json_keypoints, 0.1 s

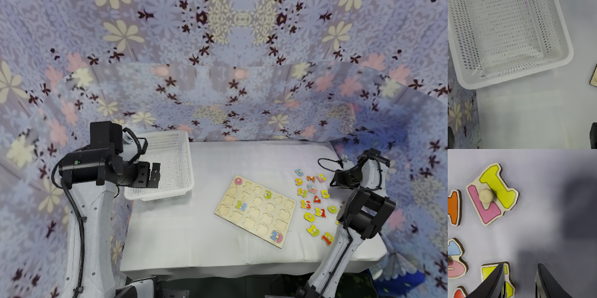R 469 -473 43, 25 17 -95, -8 -98 -20, 25. L 274 275 326, 49 0 -87, 1 -100 1, 98. Camera -54 32 845, 66 1 -75, 5 -100 3
{"right": {"points": [439.1, -493.3, 157.3, 470.8, -450.8, 47.4, 467.3, -494.3, 38.6]}, "left": {"points": [215.2, 275.8, 430.0, 275.3, 216.3, 326.4, 273.6, 334.5, 324.9]}}

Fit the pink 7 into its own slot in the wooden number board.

{"right": {"points": [413.3, -499.8, 176.5, 436.5, -466.9, 61.2, 434.5, -511.9, 56.9]}, "left": {"points": [215.2, 275.8, 430.1, 275.3, 216.2, 326.5, 273.6, 334.4, 325.0]}}
